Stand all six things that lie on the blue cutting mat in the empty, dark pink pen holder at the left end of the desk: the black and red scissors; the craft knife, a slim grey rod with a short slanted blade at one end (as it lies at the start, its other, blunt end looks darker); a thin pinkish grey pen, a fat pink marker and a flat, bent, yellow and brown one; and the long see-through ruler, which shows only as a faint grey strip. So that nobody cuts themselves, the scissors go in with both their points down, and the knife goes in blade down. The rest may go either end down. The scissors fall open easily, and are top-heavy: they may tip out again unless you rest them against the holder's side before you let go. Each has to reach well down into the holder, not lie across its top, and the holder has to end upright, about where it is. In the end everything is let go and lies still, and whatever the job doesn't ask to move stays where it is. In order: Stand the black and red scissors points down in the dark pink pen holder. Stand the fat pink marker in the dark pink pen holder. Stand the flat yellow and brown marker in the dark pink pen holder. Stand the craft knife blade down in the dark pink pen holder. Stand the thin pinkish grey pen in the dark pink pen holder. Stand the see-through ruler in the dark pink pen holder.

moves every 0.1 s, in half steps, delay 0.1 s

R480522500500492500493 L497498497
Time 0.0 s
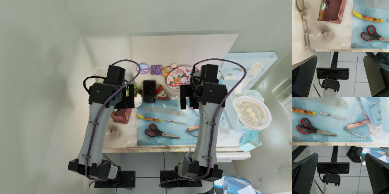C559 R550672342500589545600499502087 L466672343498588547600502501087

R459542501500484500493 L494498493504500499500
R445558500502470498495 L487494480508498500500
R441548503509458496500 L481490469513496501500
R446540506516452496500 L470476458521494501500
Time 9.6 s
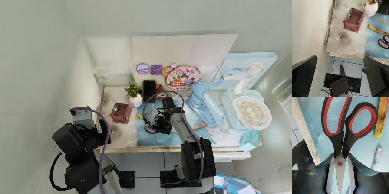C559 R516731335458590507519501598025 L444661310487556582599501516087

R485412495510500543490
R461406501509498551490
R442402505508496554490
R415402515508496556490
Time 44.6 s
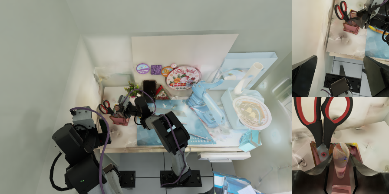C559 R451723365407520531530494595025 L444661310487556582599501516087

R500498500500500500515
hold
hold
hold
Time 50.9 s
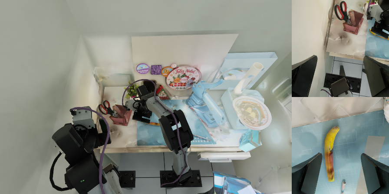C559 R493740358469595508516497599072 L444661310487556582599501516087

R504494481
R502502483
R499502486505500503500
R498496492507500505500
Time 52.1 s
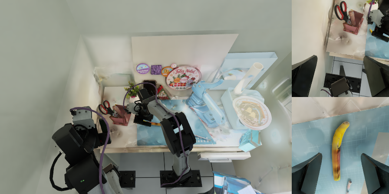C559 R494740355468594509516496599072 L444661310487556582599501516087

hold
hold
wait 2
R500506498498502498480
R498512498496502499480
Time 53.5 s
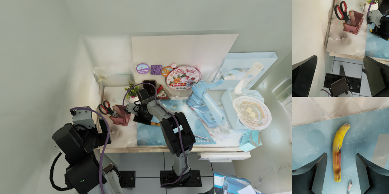C559 R494743354469595507516498599053 L444661310487556582599501516087

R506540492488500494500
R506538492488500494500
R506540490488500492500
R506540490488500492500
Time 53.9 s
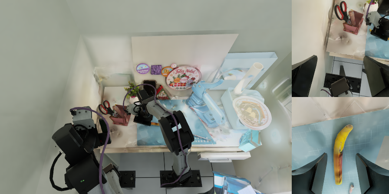C559 R494745354470595505516500599053 L444661310487556582599501516087

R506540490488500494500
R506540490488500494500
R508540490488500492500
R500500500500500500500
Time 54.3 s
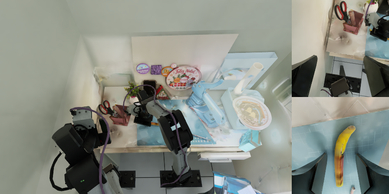C559 R494746353471596504516501599053 L444661310487556582599501516087

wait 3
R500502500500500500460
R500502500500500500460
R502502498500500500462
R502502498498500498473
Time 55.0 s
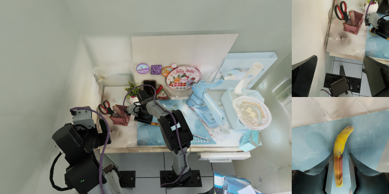C559 R494746353471596504516501599027 L444661310487556582599501516087

R502502498498500498473
R502502498498500498473
R502490498
R500478500
R500456500
R500434500
R498438502
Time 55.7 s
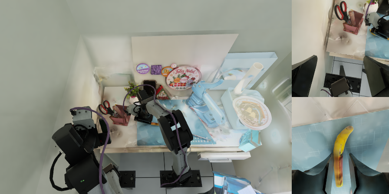C559 R494744353471596503516502599027 L444661310487556582599501516087

R500452500
R503472495
R505484493
R503484495
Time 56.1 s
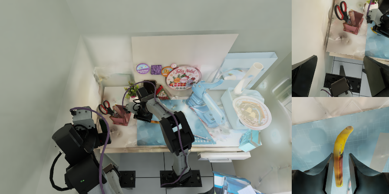C559 R494740354471595504516501599027 L444661310487556582599501516087

R502484498
R500484500
R498486502
R498490502
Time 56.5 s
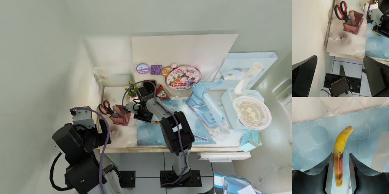C559 R494739354471596503516502599027 L444661310487556582599501516087

R500494500
hold
hold
hold
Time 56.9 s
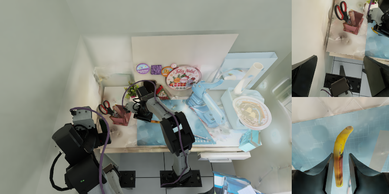C559 R494738353471596503516501599027 L444661310487556582599501516087

hold
R498488502505502511490
R498474502509504521490
R496454501514506534490
R491444498514506546490
R480434500516508552490
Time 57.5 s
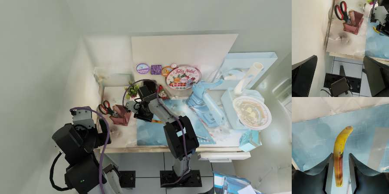C559 R494730352462592510518497598027 L444661310487556582599501516087

R463426500517508556490
R435422494517506558490
R416418490516506560490
R396416495516506560490
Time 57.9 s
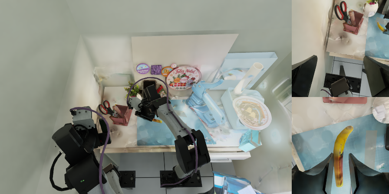C559 R490717351443579521525492597027 L444661310487556582599501516087

R383412498516506560490
R375412510518504560490
R380410523518506562490
R392420541519508559490
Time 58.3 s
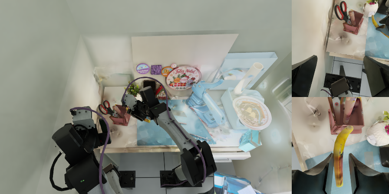C559 R474704350427561529530491595027 L444661310487556582599501516087

R402428549521506557490
R420442547519504547490
R423456558519504547490
R423474569519502547490
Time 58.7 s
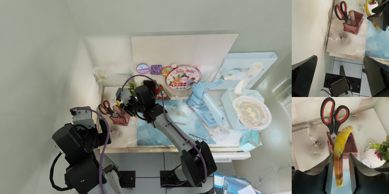C559 R463693355417541538537490592027 L444661310487556582599501516087

R434494560515500540490
R438498563518500543490
R441490565524502550490
R447486563529502555490
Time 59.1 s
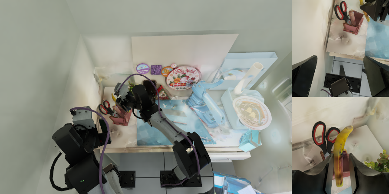C559 R455693365413525543543492590027 L444661310487556582599501516087

R457488553529502557490
R471478535530502553490
R482468522529502547490
R492474512524502535490
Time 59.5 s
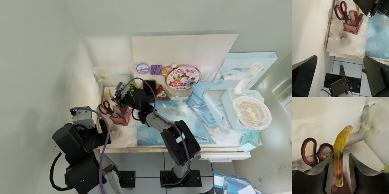C559 R450694371411504546546495589027 L444661310487556582599501516087

R497488507520500524490
R502524502514500515490
R506556501510500510490
R512582499508500506490
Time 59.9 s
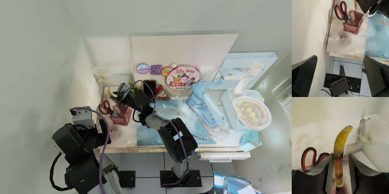C559 R449693371411493546546493588027 L444661310487556582599501516087

R518590500505500505490
R521582501508500506490
R519568502510500508490
R519552504512500508490
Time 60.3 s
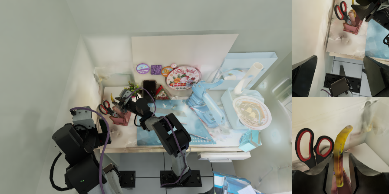C559 R450707370411495546546495588027 L444661310487556582599501516087

R521544501512500508490
R518536500512500508490
R518536498510498506490
R518536498507498505490
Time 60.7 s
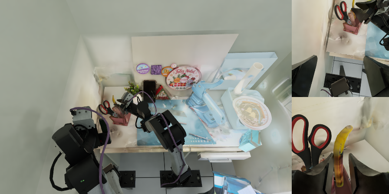C559 R451712371412493546547494588027 L444661310487556582599501516087

R520534498507498505490
R520532498507500503490
R520536500507500503490
R520536500
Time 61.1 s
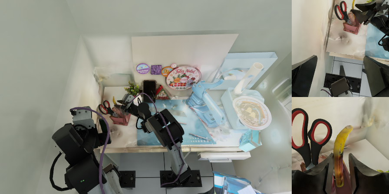C559 R451714371411492546546494588027 L444661310487556582599501516087

R520538500
R520532500
R520526500
R518522498
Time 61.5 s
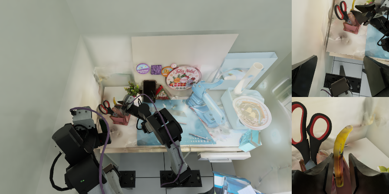C559 R451716371411492545546494589027 L444661310487556582599501516087

R518522498
R516518498
R508500498507500503490
R504502499
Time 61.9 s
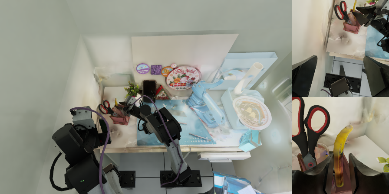C559 R453719371412490546546493588027 L444661310487556582599501516087

R502502498
hold
hold
hold
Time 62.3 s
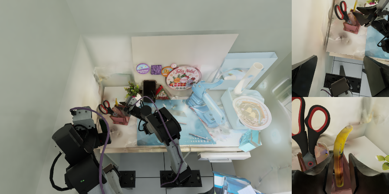C559 R454719371412489546547492588027 L444661310487556582599501516087

hold
R500502500500500498516
R500502500500500500516
R500502500500500500515
hold
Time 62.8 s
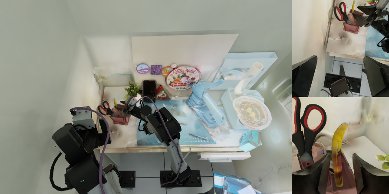C559 R454720371412490546547492588042 L444661310487556582599501516087

hold
R498496500
R498496500
R526490486
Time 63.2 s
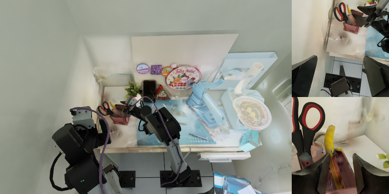C559 R454720371412490546547492588042 L444661310487556582599501516087

R551486472
R548482475
R550456474506498501506
R552452466505496497506
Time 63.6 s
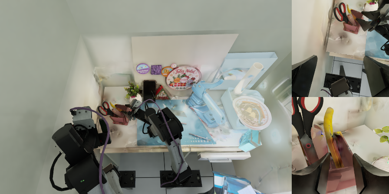C559 R462724367412495548548495588044 L444661310487556582599501516087

R568454456505496493500
R547462471505498495500
R547478471498496484500
R554494465489496472500
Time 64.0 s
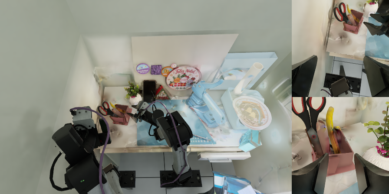C559 R471720362412498548548493588047 L444661310487556582599501516087

R554496467489496472500
R562500467486498466500
R565526459479496460500
R554534459476496465500
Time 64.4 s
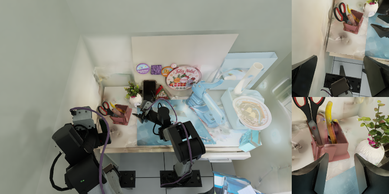C559 R481717359414512549548488587047 L444661310487556582599501516087

R562532455475496463500
R567538450472496459500
R558526458476496466500
R561510462480494466500
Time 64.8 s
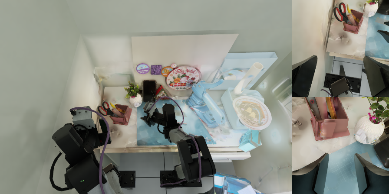C559 R492722354419532548547488587047 L444661310487556582599501516087

R565508461479494462500
R556502465483494469500
R563500461482494467500
R572506457479496462500
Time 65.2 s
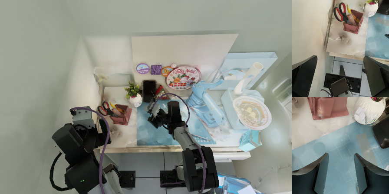C559 R501724351424548544544488589047 L444661310487556582599501516087

R564502465482498467500
R570498464483498463500
R579500460483498459500
R569496468486498464500
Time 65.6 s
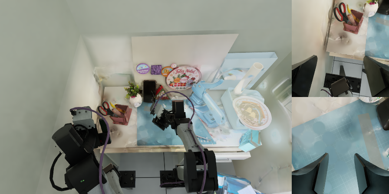C559 R511726348433563539542489590047 L444661310487556582599501516087

R575496467483498461500
R581500461480498457500
R570498466482500465500
R578506464479500462500
